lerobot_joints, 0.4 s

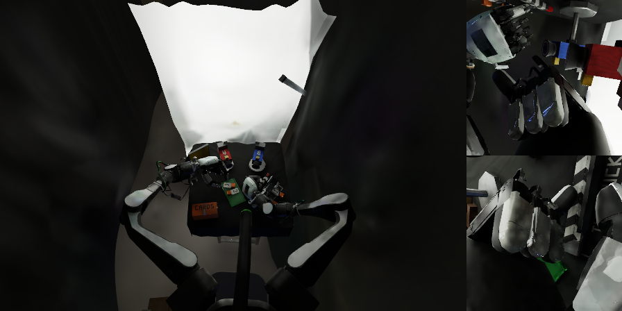R joints -40 -74 48 -119 -40 -5, 437 -108 31, 33 -33 -88, -64 -77 5, 24, tips 34 95 65, 35 47 70, 21 72 4, 37 72 -9, 51 70 -22. L joints 34 -64 87 54 -54 -42, 408 83 145, -70 -70 -13, 69 -71 13, 27, tips 27 -99 81, 26 -46 83, 14 -73 20, 29 -74 7, 44 -78 -6. Camera -118 18 1182, 54 2 -84, 1 -100 -1
{"right_j1.pos": -39.8, "right_j2.pos": -73.6, "right_j3.pos": 48.1, "right_j4.pos": -119.4, "right_j5.pos": -39.8, "right_j6.pos": -4.6, "right_grip.pos": 24, "right_thumb_x.pos": 33.6, "right_thumb_y.pos": 94.5, "right_thumb_z.pos": 64.6, "right_index_x.pos": 35.2, "right_index_y.pos": 47.1, "right_index_z.pos": 70.0, "right_middle_x.pos": 20.5, "right_middle_y.pos": 71.5, "right_middle_z.pos": 4.3, "right_ring_x.pos": 37.2, "right_ring_y.pos": 71.7, "right_ring_z.pos": -9.2, "right_little_x.pos": 51.5, "right_little_y.pos": 70.3, "right_little_z.pos": -22.4, "left_j1.pos": 33.8, "left_j2.pos": -63.9, "left_j3.pos": 87.5, "left_j4.pos": 53.9, "left_j5.pos": -53.7, "left_j6.pos": -42.3, "left_grip.pos": 27, "left_thumb_x.pos": 27.3, "left_thumb_y.pos": -98.6, "left_thumb_z.pos": 81.2, "left_index_x.pos": 26.4, "left_index_y.pos": -45.8, "left_index_z.pos": 83.0, "left_middle_x.pos": 13.8, "left_middle_y.pos": -73.0, "left_middle_z.pos": 20.4, "left_ring_x.pos": 29.3, "left_ring_y.pos": -73.6, "left_ring_z.pos": 7.5, "left_little_x.pos": 44.1, "left_little_y.pos": -77.8, "left_little_z.pos": -5.6}

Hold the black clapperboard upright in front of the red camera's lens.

{"right_j1.pos": -41.3, "right_j2.pos": -75.0, "right_j3.pos": 49.6, "right_j4.pos": -121.6, "right_j5.pos": -40.3, "right_j6.pos": -2.8, "right_grip.pos": 31, "right_thumb_x.pos": 33.6, "right_thumb_y.pos": 93.8, "right_thumb_z.pos": 64.4, "right_index_x.pos": 35.2, "right_index_y.pos": 47.5, "right_index_z.pos": 69.9, "right_middle_x.pos": 20.5, "right_middle_y.pos": 71.5, "right_middle_z.pos": 4.2, "right_ring_x.pos": 37.2, "right_ring_y.pos": 71.7, "right_ring_z.pos": -9.2, "right_little_x.pos": 51.5, "right_little_y.pos": 70.3, "right_little_z.pos": -22.5, "left_j1.pos": 33.8, "left_j2.pos": -63.9, "left_j3.pos": 87.5, "left_j4.pos": 53.9, "left_j5.pos": -53.7, "left_j6.pos": -42.3, "left_grip.pos": 30, "left_thumb_x.pos": 27.3, "left_thumb_y.pos": -98.0, "left_thumb_z.pos": 81.1, "left_index_x.pos": 26.4, "left_index_y.pos": -46.3, "left_index_z.pos": 82.8, "left_middle_x.pos": 13.8, "left_middle_y.pos": -73.0, "left_middle_z.pos": 20.4, "left_ring_x.pos": 29.3, "left_ring_y.pos": -73.6, "left_ring_z.pos": 7.5, "left_little_x.pos": 44.1, "left_little_y.pos": -77.8, "left_little_z.pos": -5.6}
